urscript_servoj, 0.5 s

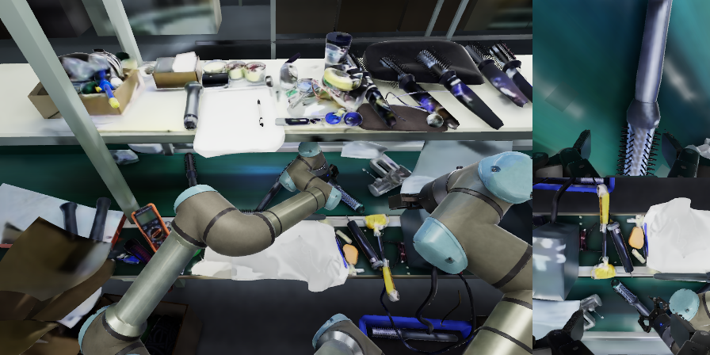R joints 44 -127 111 -96 -71 -42, 372 -367 427, 47 0 -88, -1 100 -1, 88. L joints 48 -31 51 -134 -102 91, 736 -262 55, 15 -41 -90, 67 -63 39, 74. Camera -48 -27 997, 67 4 -74, 4 -100 -2
servoj([0.7758, -2.2226, 1.9426, -1.6706, -1.2389, -0.7289]) # right
rq_move(0) # right
servoj([0.8307, -0.5384, 0.8987, -2.3385, -1.7761, 1.5879]) # left
rq_move(38) # left

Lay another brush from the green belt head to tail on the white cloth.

servoj([0.8388, -0.4588, 0.7739, -2.3132, -1.8361, 1.6928]) # left
